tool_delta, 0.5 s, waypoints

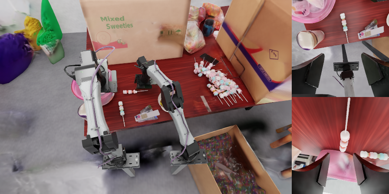R -86 875 647, -26 96 13, 13 17 -98, 56. L -214 632 437, 1 88 48, 100 -2 3, 87. Camera 1618, -2 84 53, 100 3 0

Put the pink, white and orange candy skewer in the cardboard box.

R508509551498502506499
